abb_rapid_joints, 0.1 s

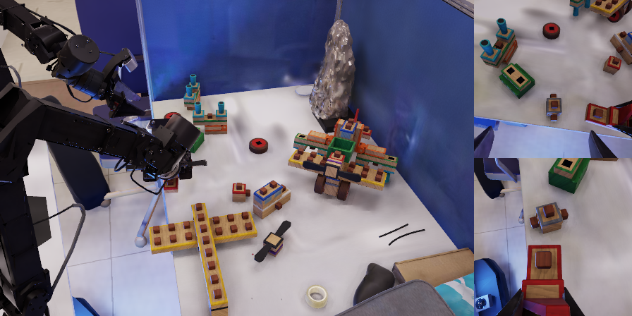R joints 24 96 56 -13 -29 -37, 330 -55 89, 24 66 -71, 94 -33 1, 31. L joints -51 78 59 -27 -37 -36, 300 77 191, 77 -11 -62, -7 -99 8, 76. Camera 161 -819 740, 31 71 -63, 92 -40 0
T_ROB_R: MoveAbsJ [23.8,95.7,56.2,-13.3,-28.9,-36.5], vmax, fine, tool0;
T_ROB_R: g_MoveTo 31.0;
T_ROB_L: MoveAbsJ [-50.7,78.4,58.7,-26.6,-37.3,-35.7], vmax, fine, tool0;
T_ROB_L: g_MoveTo 76.5;

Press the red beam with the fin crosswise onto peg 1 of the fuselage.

T_ROB_R: MoveAbsJ [21.4,88.3,55.0,-18.1,-27.1,-32.8], vmax, fine, tool0;
T_ROB_R: g_MoveTo 0.0;
T_ROB_L: g_MoveTo 77.3;
